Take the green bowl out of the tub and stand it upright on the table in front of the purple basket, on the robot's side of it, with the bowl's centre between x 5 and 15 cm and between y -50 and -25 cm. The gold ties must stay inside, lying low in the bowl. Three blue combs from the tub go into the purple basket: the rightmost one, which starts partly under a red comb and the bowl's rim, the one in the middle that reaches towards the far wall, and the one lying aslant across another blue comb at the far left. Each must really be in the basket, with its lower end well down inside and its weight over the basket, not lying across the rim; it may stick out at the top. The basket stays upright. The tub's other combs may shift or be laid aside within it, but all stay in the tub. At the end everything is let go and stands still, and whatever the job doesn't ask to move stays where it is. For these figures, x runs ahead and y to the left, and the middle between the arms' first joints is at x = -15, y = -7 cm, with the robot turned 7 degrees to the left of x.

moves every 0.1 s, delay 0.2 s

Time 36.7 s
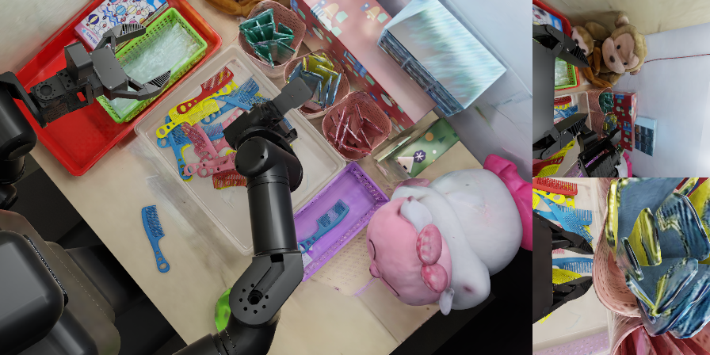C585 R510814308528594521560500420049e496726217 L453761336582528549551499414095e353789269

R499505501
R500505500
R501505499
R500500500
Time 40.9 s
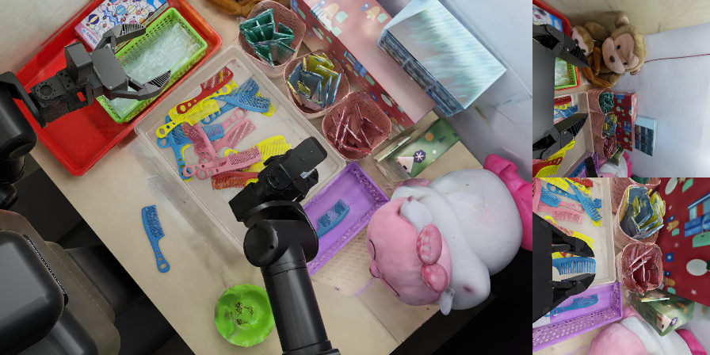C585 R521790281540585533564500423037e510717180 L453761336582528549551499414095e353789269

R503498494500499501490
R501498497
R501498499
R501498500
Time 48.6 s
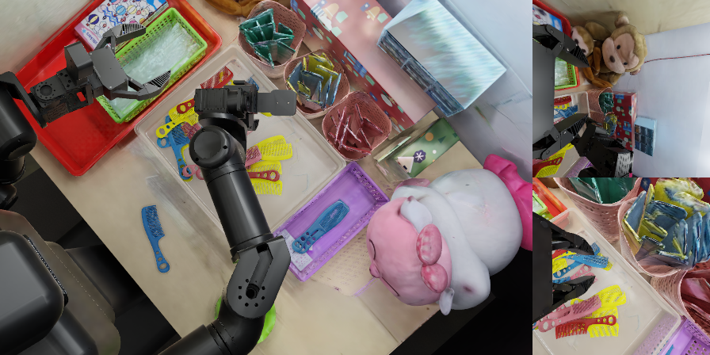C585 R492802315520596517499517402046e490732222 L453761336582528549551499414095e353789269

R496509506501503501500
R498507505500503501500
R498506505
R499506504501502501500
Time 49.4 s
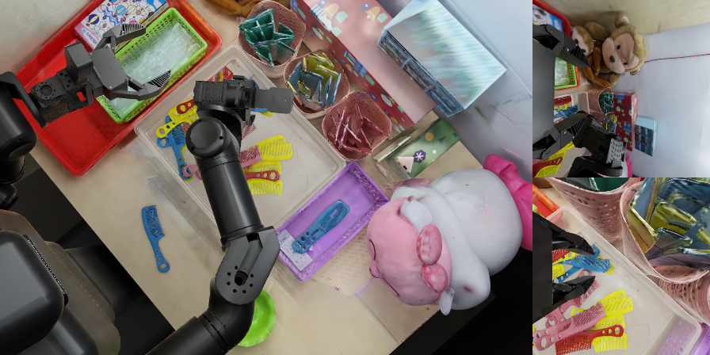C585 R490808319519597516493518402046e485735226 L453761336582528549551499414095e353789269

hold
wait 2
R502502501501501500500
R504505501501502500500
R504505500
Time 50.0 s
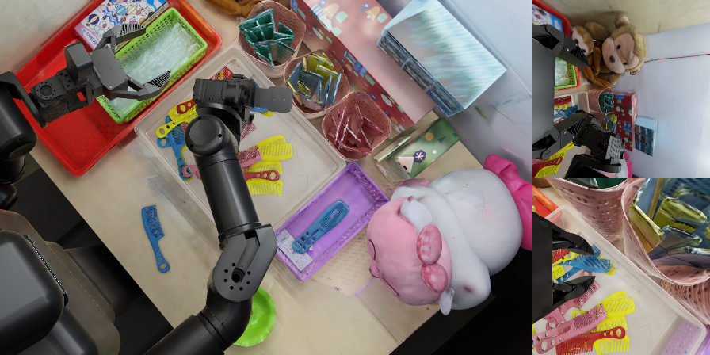C585 R490808320519597517492519402046e485735226 L453761336582528549551499414095e353789269

R503504501
R504505501500501500500
R503505501
R503505500
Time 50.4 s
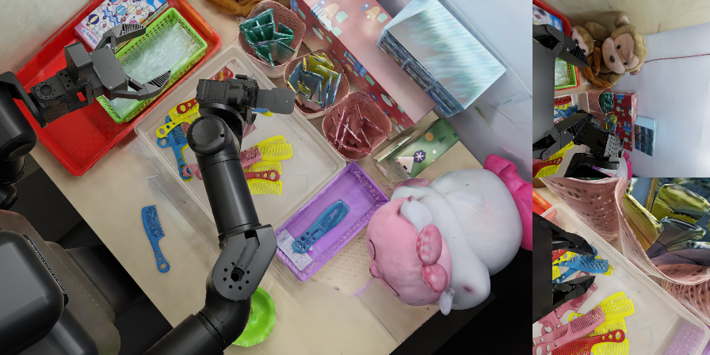C585 R492810320519597517490519402046e484736226 L453761336582528549551499414095e353789269

R502506501
R502506500500501500500
R501506500
R502507500
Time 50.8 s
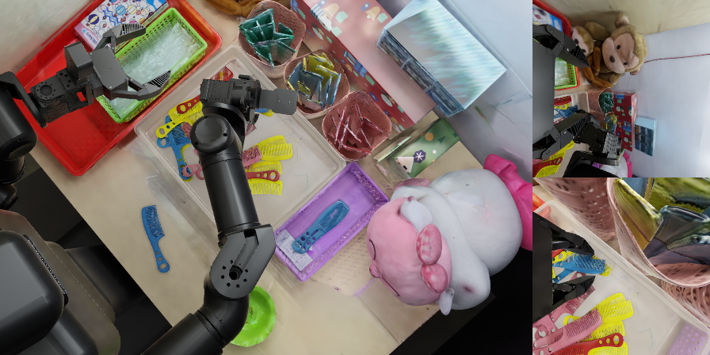C585 R493812320519597517489519402046e483737227 L453761336582528549551499414095e353789269

R502505500
R501504501
R500504501
R500504501
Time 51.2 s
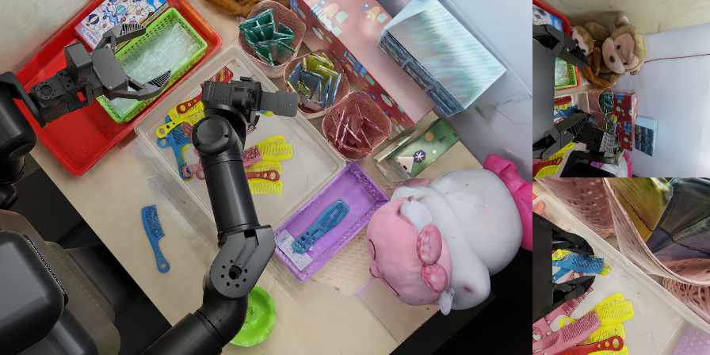C585 R493815320519597517489520403046e483738227 L453761336582528549551499414095e353789269

R500500500
R500500500500500500500
hold
hold
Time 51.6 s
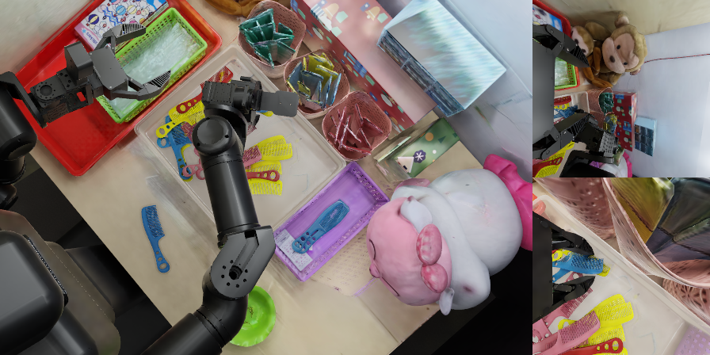C585 R493815320519597518489520403047e483738227 L453761336582528549551499414095e353789269

R500500500500500500479
R500500500500500500479
R500501500500500500484
R500501500500500500487
R500501500500500500487
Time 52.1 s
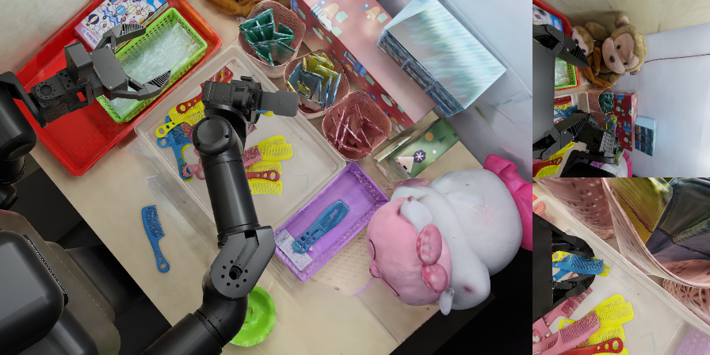C585 R493814320519597518489520403040e483738227 L453761336582528549551499414095e353789269

R500501499500500500487
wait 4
R505497493497500497490
R509493486495500494490
R514488482495500492490
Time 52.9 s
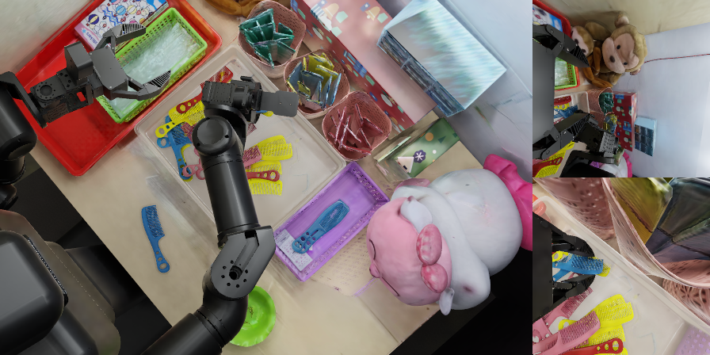C585 R494814318522596515489518402040e484738226 L453761336582528549551499414095e353789269

R515485482495499492490
R516482481495497492490
R518480479495496492490
R519480477496493494490
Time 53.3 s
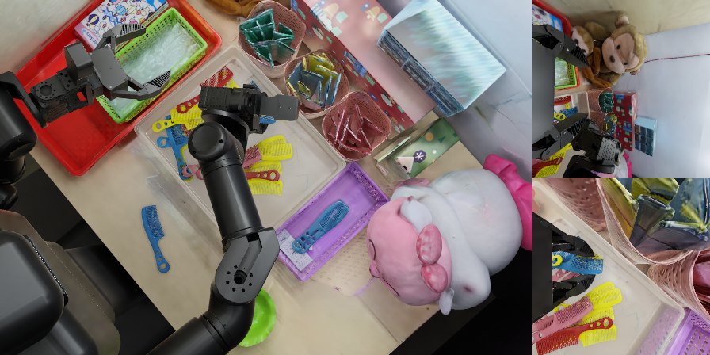C585 R499810311531595509493512401040e488735223 L453761336582528549551499414095e353789269

R518480476497490496490
R514485482498492497490e519479482
R513486482498490499490e519476480
R516483477497486499490
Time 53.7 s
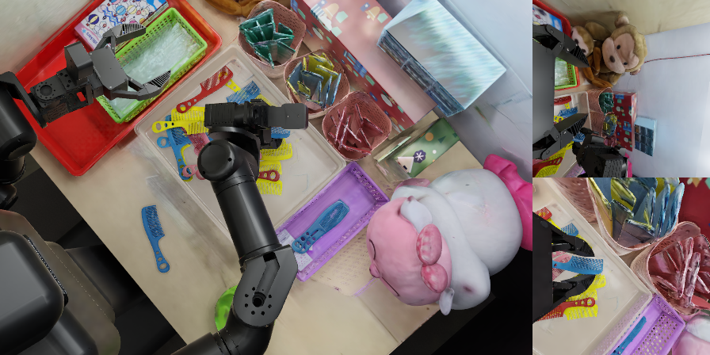C585 R507803302536593507503507400040e496729214 L453761336582528549551499414095e353789269

R516485481498490499490
R511486482499489501490
R513485477498486501490
R515486481499491500490
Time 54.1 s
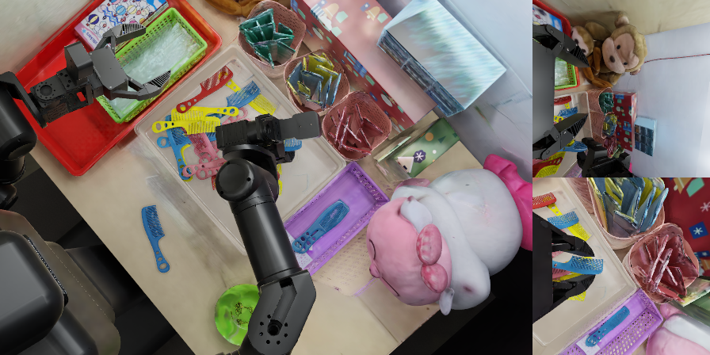C585 R511799293534594511522503403040e503722205 L453761336582528549551499414095e353789269

R510488486500492500490
R508489486499491501490e507484482
R511489486499492500490e505484484
R509490489499493499490
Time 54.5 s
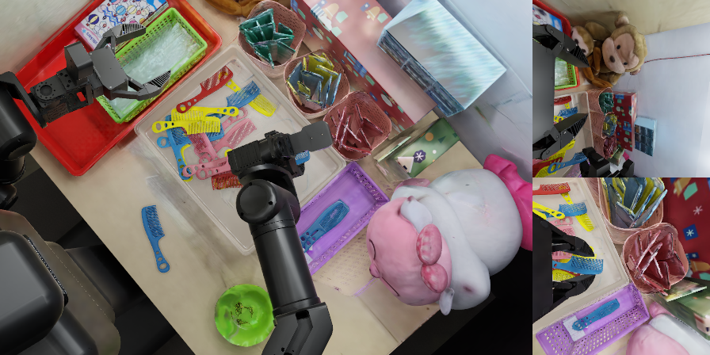C585 R516795285531594513535501406039e507717196 L453761336582528549551499414095e353789269

R506494492499496500490
R504494495500497500490
R505494495500497500490
R505494495500497500490
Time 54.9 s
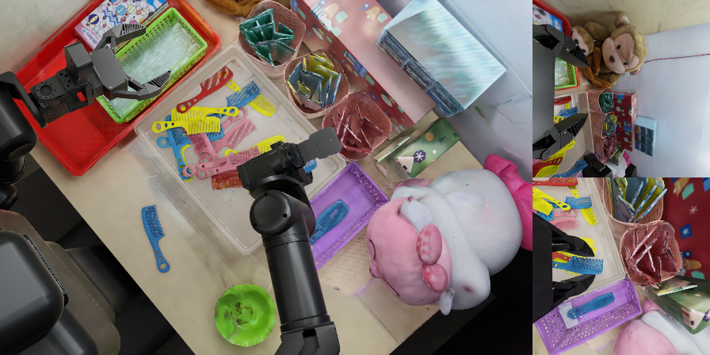C585 R519792281530594514543500410039e509713191 L453761336582528549551499414095e353789269

R505494495500497500490
R505494495500497500490
R505494495500497500490
R504495497
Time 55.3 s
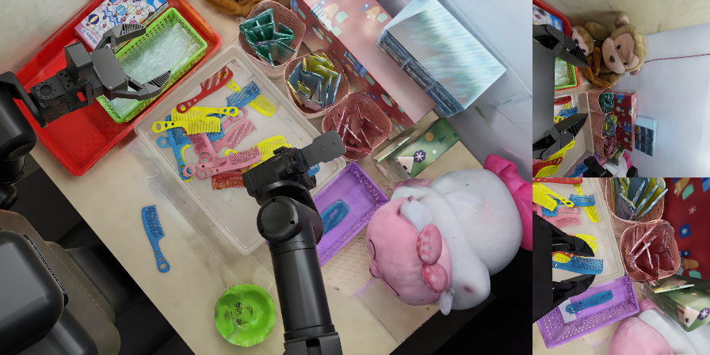C585 R520791279528595515547500412039e509712189 L453761336582528549551499414095e353789269

R503496499
R501497501
R501498501
R501498501
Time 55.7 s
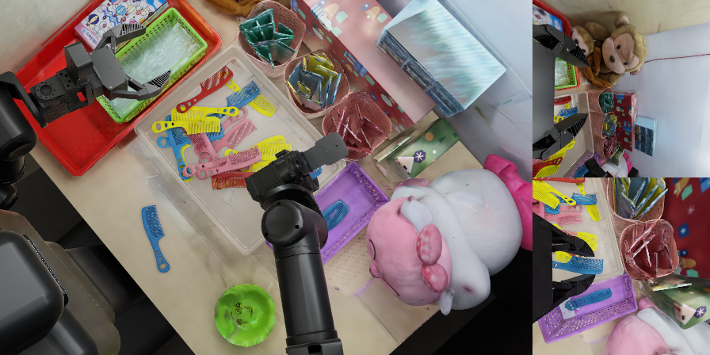C585 R521790278528595515548500412039e510712187 L453761336582528549551499414095e353789269

R501497501
R501498501
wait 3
R509499490500496500490
R517498479499492501490
R525498472498492501490
